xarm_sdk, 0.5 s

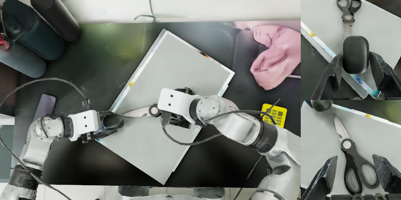R 255 0 84, 16 61 -78, 97 -24 1, 58. L 217 149 62, 15 -81 -57, -98 -18 0, 40. Camera 154 -4 847, 15 6 -99, 1 -100 -6
right.set_servo_cartesian([255.4, 0.0, 84.4, 179.1, -39.0, 76.6])
right.set_gripper_position(597)
left.set_servo_cartesian([216.6, 149.2, 61.7, -180.0, -55.4, -79.8])
left.set_gripper_position(411)

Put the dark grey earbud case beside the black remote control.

right.set_servo_cartesian([256.7, 3.0, 86.2, 178.5, -39.0, 77.0])
right.set_gripper_position(586)
left.set_servo_cartesian([124.4, 265.9, 61.4, -178.7, -45.8, -79.3])
left.set_gripper_position(256)
